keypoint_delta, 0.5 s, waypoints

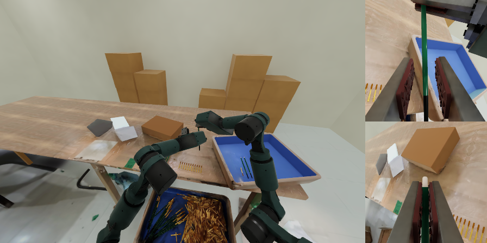R 81 331 486, -53 52 67, 80 58 17, 4. L 61 344 401, 55 43 72, 78 -57 -25, 17. Base. Camera 611, 0 53 85, 100 0 0

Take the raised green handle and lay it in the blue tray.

R500500500504502501497497499 L495497495504498499497503502 B500500500
